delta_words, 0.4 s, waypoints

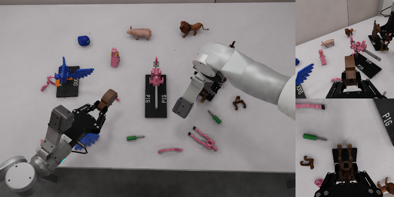R 171 759 374, 11 98 17, -82 0 58, 28. L -138 687 281, 56 26 79, 82 0 -58, 21. Camera 848, -1 91 41, 100 1 0

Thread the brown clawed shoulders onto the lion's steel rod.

R right 9 away 13 tipaway 0 close 28 L right 0 close 21
